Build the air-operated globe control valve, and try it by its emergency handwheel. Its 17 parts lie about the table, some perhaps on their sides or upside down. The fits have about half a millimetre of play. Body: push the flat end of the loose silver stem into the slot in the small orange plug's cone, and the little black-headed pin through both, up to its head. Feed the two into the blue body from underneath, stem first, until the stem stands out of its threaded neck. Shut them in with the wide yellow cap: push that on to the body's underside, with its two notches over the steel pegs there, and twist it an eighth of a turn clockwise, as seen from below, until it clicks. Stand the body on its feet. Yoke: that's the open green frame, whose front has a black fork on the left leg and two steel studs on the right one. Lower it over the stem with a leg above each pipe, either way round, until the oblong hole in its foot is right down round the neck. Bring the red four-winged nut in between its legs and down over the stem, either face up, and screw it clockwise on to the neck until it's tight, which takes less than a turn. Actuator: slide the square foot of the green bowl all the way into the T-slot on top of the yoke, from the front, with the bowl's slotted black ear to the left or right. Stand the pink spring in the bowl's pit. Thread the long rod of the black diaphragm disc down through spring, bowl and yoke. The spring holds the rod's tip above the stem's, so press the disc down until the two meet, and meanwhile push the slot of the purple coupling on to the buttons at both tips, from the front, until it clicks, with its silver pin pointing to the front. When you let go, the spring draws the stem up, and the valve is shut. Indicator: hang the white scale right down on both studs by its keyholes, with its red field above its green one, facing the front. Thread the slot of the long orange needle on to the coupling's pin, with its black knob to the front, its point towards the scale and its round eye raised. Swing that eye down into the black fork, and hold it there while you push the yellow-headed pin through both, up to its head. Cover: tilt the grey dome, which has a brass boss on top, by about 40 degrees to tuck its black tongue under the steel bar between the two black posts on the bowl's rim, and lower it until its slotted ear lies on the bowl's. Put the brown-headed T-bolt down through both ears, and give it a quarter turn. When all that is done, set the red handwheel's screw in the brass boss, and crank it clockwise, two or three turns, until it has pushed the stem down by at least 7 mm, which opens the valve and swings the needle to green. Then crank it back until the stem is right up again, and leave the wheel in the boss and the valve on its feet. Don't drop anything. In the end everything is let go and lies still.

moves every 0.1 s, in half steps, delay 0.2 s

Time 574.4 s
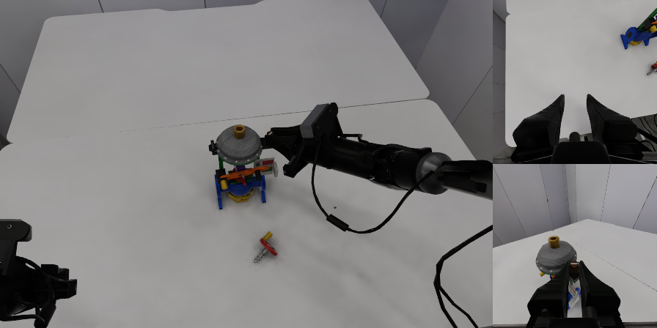C553 R511623363418524552554504584012 L426629296500587550600500500036

hold
hold
hold
hold
